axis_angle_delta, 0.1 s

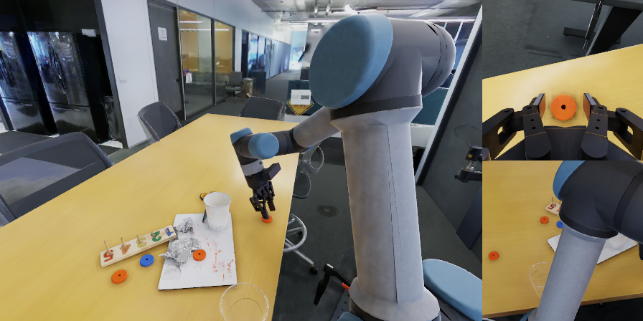R 470 -135 43, -42 -9 -90, -21 98 0, 48. Camera 105 448 555, 59 -69 -42, -75 -66 3

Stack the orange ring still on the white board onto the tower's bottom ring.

position: 0.1 -0.1 0.7; rotation: -0.33 -0.71 0.63 0.3; gripper: 4.8
